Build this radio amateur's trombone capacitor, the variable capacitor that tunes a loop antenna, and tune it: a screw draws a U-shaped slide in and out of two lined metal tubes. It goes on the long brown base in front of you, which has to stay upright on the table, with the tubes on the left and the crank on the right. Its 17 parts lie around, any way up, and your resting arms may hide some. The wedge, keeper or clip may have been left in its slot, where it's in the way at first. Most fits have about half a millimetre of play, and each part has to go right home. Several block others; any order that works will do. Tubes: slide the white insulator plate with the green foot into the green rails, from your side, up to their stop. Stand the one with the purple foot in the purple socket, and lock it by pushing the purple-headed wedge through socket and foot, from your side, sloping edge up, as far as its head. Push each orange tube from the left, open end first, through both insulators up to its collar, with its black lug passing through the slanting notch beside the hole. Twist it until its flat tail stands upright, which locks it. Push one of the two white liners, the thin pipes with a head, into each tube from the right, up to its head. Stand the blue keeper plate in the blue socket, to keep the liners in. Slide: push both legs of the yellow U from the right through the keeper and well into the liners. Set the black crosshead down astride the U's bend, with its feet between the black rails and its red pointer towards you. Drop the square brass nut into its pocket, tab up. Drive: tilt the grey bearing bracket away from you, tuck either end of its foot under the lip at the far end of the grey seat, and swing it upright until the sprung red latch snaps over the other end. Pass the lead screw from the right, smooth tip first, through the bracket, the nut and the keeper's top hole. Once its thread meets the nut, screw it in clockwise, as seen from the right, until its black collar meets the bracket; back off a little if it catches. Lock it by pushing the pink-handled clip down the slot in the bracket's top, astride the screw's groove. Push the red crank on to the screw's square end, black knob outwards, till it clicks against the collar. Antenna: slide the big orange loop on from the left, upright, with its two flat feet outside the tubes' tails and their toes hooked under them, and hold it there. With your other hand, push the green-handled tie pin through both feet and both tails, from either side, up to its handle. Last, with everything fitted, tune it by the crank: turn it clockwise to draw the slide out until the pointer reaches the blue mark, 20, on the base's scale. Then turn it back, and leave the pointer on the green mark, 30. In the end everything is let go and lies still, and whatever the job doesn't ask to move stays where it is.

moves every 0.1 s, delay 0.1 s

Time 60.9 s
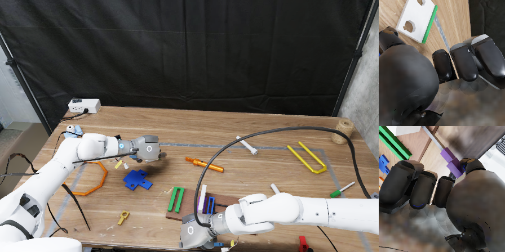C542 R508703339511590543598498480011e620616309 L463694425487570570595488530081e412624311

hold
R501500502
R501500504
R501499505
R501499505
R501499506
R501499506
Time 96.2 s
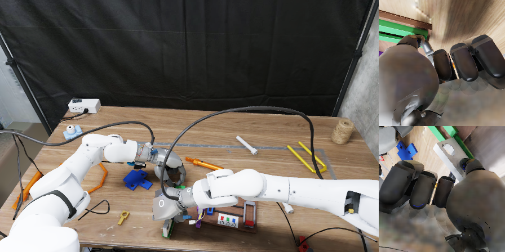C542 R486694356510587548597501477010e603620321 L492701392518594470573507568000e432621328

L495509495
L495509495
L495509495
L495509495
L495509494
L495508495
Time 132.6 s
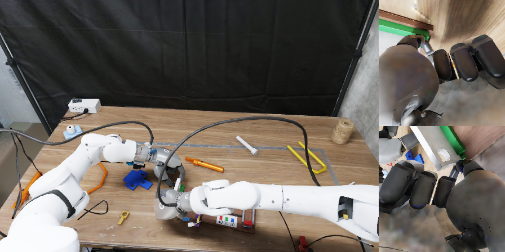C542 R487701365514577563597500478000e600623321 L491701393519594471572507569000e433620329

R500503497 L492496498
R500503497 L499489509
R500503497 L508484521
R499503495 L511485520
R499503495 L520486516502500502500
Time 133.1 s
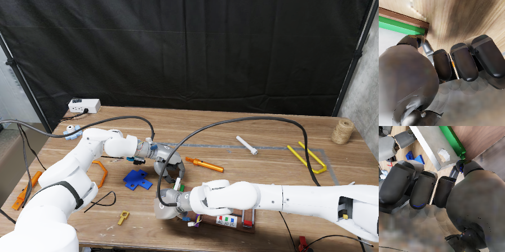C542 R488701366515576563597500477000e600623321 L492698396517594469572510568000e436618332

R499502494 L526493513502499505500
R499502494 L525495506
R499503495 L525502495501499503500
R499503495 L527510492502498507500
R499503495 L536508489503499506500e488515484
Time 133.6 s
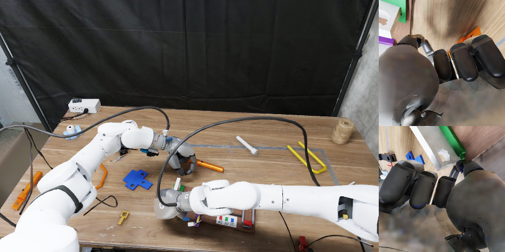C542 R488701366515576563597500477000e600623321 L504695401509596473569514571000e435621330

R499503495 L525507489501501504500e495507492
R499503495 L513513490500501503500
R499503495 L509516494501499502500
R499502495 L511517492
R499502495 L507516492
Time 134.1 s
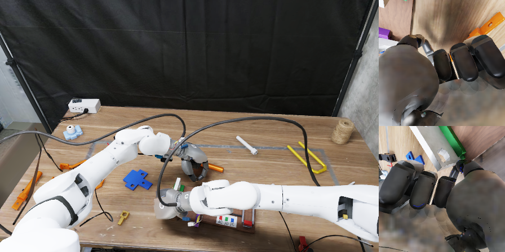C542 R488701366515576563597500477000e600623321 L513701397505597475568515572000e433625326

R499502496 L503513494
R499502497 L501511496
R499501497 L501510497
R500501497 L501510497
R500501497 L500509496
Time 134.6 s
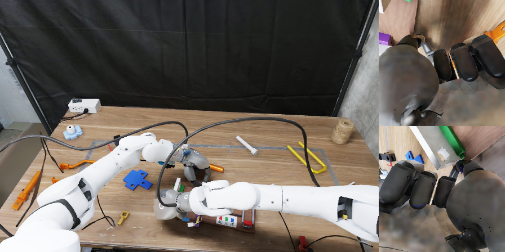C542 R487701365515576563597500477000e600623321 L514706395505597475568515572000e435627326

R500501497 L500509496
R500502498 L500507497
R500502498 L500506497
R500501498 L499505497
R500501498 L499505496
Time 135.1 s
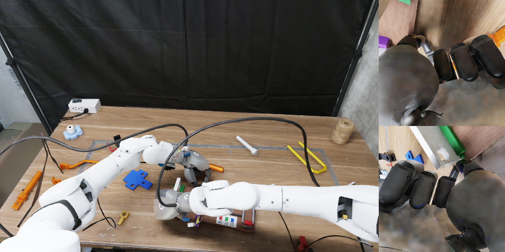C542 R487701365515576563597500477000e600623321 L514707395506597475567514572000e435627325

R500501498 L499505496
R500501498 L499504496
R500501498 L499504496
R500501498 L499505496
L499505496
L499505496
L499504496
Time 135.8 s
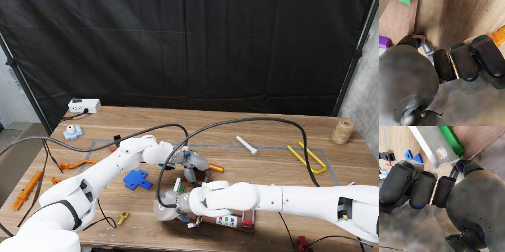C542 R487701365515577562597500477000e600624321 L514707395506597475567514572000e435627325

L499504496
L499502498
L500499500
L500499499
L499499497
L499499496
L498500495
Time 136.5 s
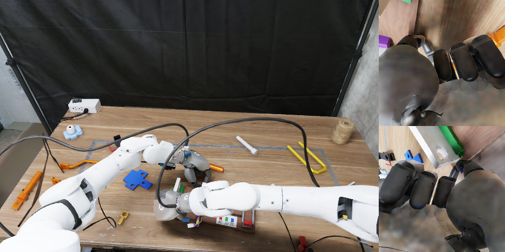C542 R487701365515577562597500477000e600624321 L514707395505597475568515572000e435627325

L498501494
L498502494
L498503494
L498504493
L498504492
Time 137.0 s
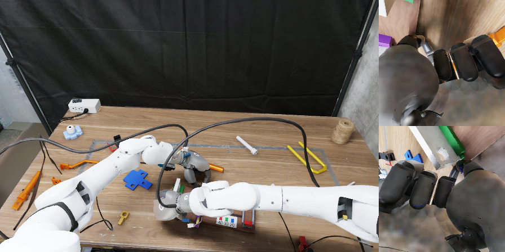C542 R487701365515577562597500477000e600624321 L514706394505597476568514572000e433628324

L498504492
L498505493
L498505494
L499504494
L499504494
L498505494
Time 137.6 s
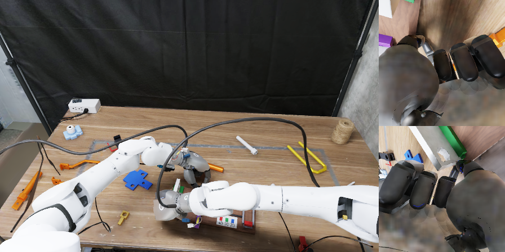C542 R487701365515577562597500478000e600624321 L514706393506597476567514573000e432628323

L498505495
L498505495
L499504494
L499504494
L499505495
R500500501 L498505495
L499505495
R500500502 L499505495
R501500503 L499504495
R500500503 L499504495
R500499502 L498505495
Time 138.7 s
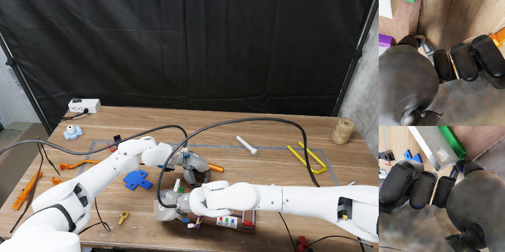C542 R487702365515577562597500478000e600624320 L514706393506597476567514573000e432628323

R500498495 L499505495
R500497488 L499505495
R507497479 L499504495
R516499472500499500500 L499504495
R524502472 L498505495
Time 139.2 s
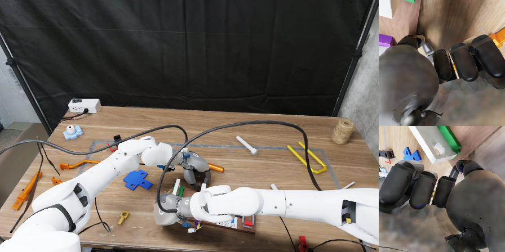C542 R489700358514576563598500478000e604624318 L514706393506597476567514573000e432628323

R527503474499499500500 L499505495
R527503479 L499505495
R518501486500499501500 L499504495
R515502491 L499504495
R515502494 L499505495
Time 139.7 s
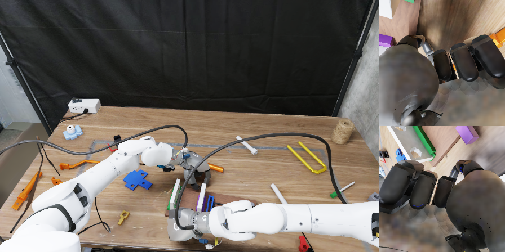C542 R499701349513577563598500480000e613622311 L514706393506597476567514573000e432628323

R516503495 L498505495
R512502496 L499505495
R510502499 L499505495
R508502502 L499504495
R508503503 L499504495
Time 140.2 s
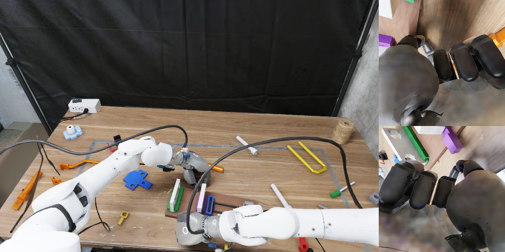C542 R505702347512577563598501480000e618620307 L514706393506597476567514573000e432628323

R507503503 L499505495
R508503503 L498505495
R506502503 L499504495
R504501502 L499505495
R502500502 L499505495
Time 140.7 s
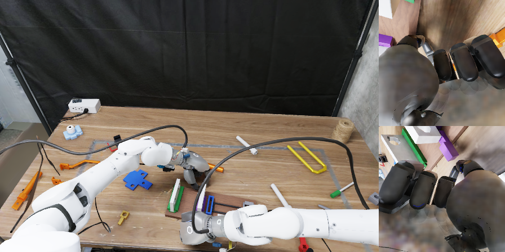C542 R508703348512577563598501480000e620620306 L514706393506597476567514573000e432628323

L499504495
L499504495
L499505495
L498505495
L499504495
L499504495
R500500503 L499505495
R501500506 L498505495
R500500506 L499505495
R500499505 L499505495
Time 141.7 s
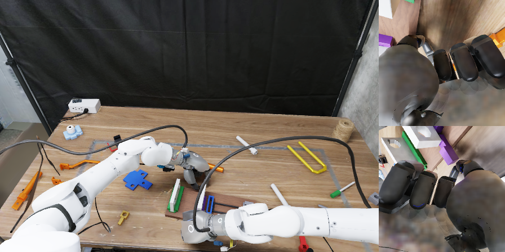C542 R509704350513577563598500480000e620619306 L514706393506597476567514573000e432628323

R499498505 L499504495
R499498505 L499504495
R500498506 L499505495
R499498506501500500500 L498505495
R499498506 L499504495
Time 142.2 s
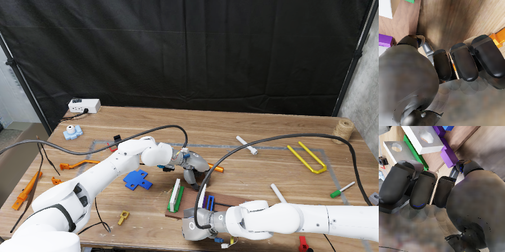C542 R509704352513577563598500480000e620618307 L514706393506597476567514573000e432628323

R499498504 L499505495
R499498504 L499505495
R498498503 L499504495
R498498502 L499504495
R498498502 L499505495
R498498502 L498505495
R498498502 L499505495
R498498502 L499504495
R498498502 L499504495
R499499499 L499502499
R499499496 L500499502500501501500
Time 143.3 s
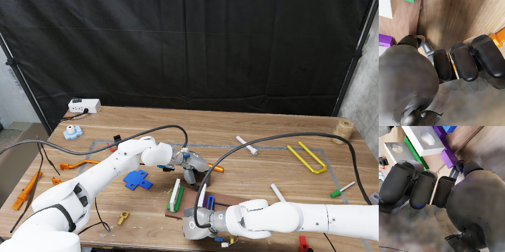C542 R510704352513576563598500480000e620618307 L514706393506597476567514572000e432628323

R500494491 L501491506
R500490486499500500500 L501484509
R505481489495500501500 L501475514502498499514
R509472494492500502500 L500471517502497498506
R515473511488500504500 L493476530504490497514
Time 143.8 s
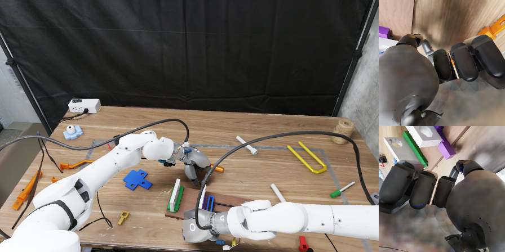C542 R511697347512581558598500480000e622615307 L515699396506597476567514573006e432627325

R518481520483499506500 L486483544506484497512
R523492528483500506500 L482487548506481496522
R524498529484501506500 L483490546505481496517
R524513525481501506500 L483490547505481496524
R524525525479501506500 L484490547506481496517
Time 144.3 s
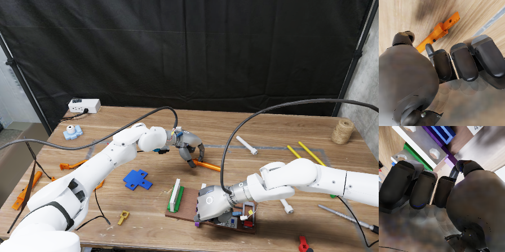C542 R519694355498596529598508481000e624606310 L508693419518598489542503591036e431627324

R516520518488501503500 L491493528504488497509
R508511508496501500500 L498497508501496499500
R499502498
R499501497
R500500497
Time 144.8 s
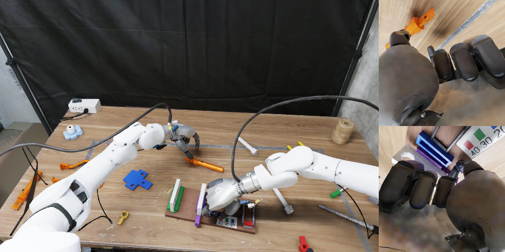C542 R523699360496598519597509479000e620607315 L506691426521598493532500595043e432628324

R500500497
hold
hold
hold
hold
hold
